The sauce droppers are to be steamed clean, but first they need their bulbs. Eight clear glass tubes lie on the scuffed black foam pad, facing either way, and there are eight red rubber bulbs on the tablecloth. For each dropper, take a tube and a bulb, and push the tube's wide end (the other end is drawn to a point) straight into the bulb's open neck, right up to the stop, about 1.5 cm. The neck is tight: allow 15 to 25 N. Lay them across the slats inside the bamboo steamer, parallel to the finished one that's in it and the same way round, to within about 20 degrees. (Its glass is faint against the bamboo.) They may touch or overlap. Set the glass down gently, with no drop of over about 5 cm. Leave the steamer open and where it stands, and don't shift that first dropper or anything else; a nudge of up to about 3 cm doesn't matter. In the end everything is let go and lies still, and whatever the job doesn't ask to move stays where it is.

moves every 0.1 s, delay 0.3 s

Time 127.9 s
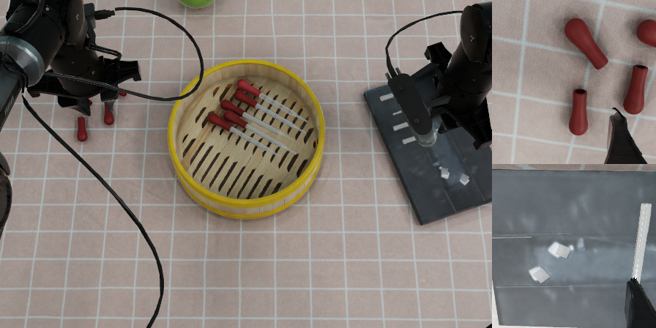C569 R561700337501600499466501594018 L445705349501600497599499514028

R500509500 L502509500500502500500
R499519500 L504518500500504500500
R499526500 L505525501500505500500
R499529501 L505527503501505500500
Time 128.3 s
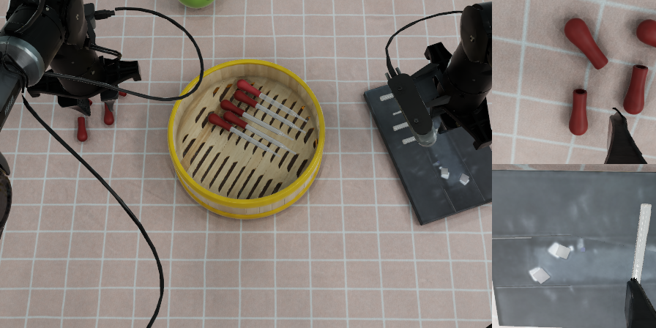C569 R561700337501600499466501594018 L445705348501600497599499514028

R499524501 L504523504502503500500
R498520501 L502519504
R499512501 L501511504
R499507501 L501506504
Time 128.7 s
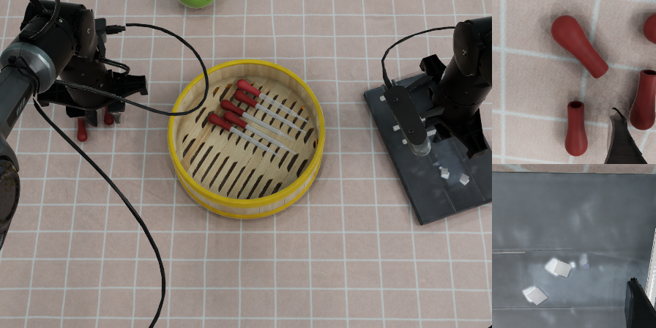C569 R561708337501600499466501594018 L446713347501600495600500509028

R499504501 L501505504
R499504501 L500505504
R499503501 L500505504
R499503501 L500505504
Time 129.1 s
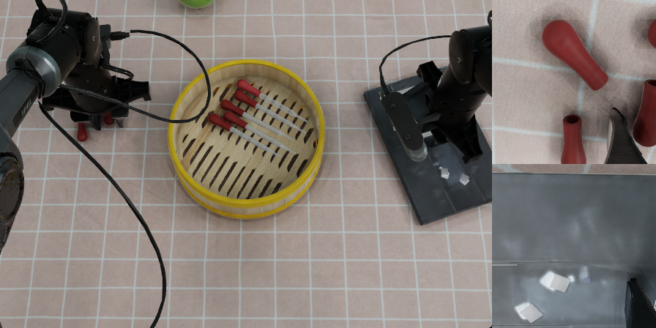C569 R561711337501600499466501594018 L447715347501600495600500508028

R499504501500500500482 L500505503501500500471
R499503501500500500482 L500505502500500500471
R500503498499500499494 L501504501500500500486
R500503497 L501504500500500499490
R500503497 L501504500500500499490
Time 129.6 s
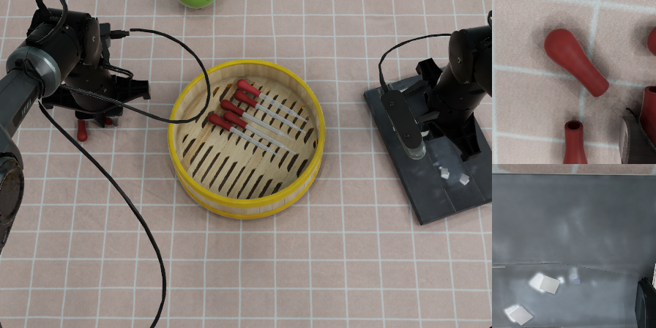C569 R561711338500600502466498594006 L446715348500600497600500508014

R501503497 L501504500500500500490
R501492497 L501494500
R501482497 L501484500
R501483497 L501485500
